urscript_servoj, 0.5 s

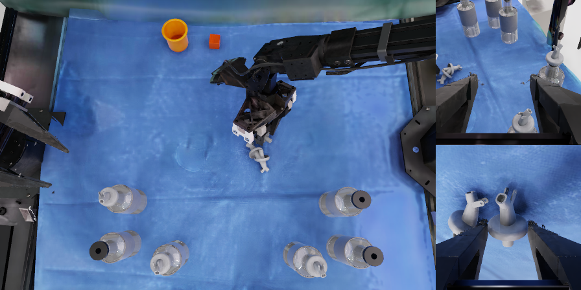R joints -18 29 11 24 65 11, 41 -73 25, -40 -5 -91, 70 -67 -27, 32. L joints -9 -68 60 -23 28 27, -75 236 298, -32 -89 -33, -93 36 -6, 42. Camera -142 5 680, 24 4 -97, 1 -100 -4
servoj([-0.3195, 0.5012, 0.1972, 0.4220, 1.1334, 0.1933]) # right
rq_move(138) # right
servoj([-0.1576, -1.1839, 1.0426, -0.4028, 0.4950, 0.4780]) # left
rq_move(99) # left

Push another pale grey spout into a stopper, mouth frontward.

servoj([-0.3220, 0.4069, 0.1449, 0.3993, 1.2701, 0.2641]) # right
rq_move(255) # right
rq_move(97) # left
